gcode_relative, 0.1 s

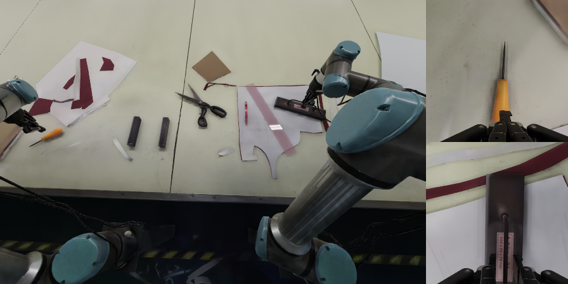R 657 -458 56, 0 0 -100, -95 32 0, 25. L 464 800 70, 0 0 -100, 79 61 0, 0. Camera 114 -17 782, 40 2 -92, 3 -100 0

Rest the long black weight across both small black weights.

T1 G91 G1 X-0.2 Y0.2 Z-1.1 A0.0 B0.0 C0.0 S22.5
